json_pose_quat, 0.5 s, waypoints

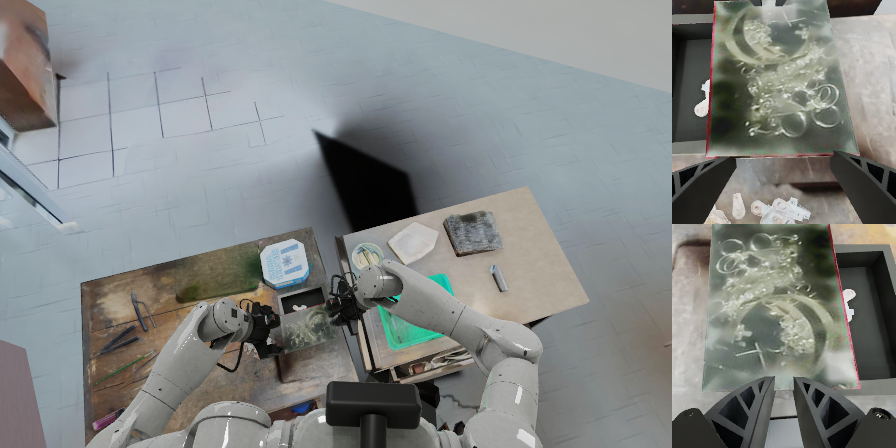R 347 55 53, -13 47 -87, 96 27 0, 12. L 293 206 54, 13 -47 -87, -96 -28 1, 79. Camera -2 55 1241, 48 1 -88, 5 -100 2
{"right": {"position": [0.347, 0.055, 0.053], "rotation": [0.202, -0.584, -0.771, -0.152], "gripper": 0.012}, "left": {"position": [0.293, 0.206, 0.054], "rotation": [0.154, 0.774, -0.581, 0.199], "gripper": 0.079}}

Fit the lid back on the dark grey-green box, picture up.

{"right": {"position": [0.368, 0.064, 0.055], "rotation": [0.208, -0.581, -0.771, -0.155]}, "left": {"position": [0.319, 0.207, 0.056], "rotation": [0.156, 0.772, -0.581, 0.207], "gripper": 0.078}}
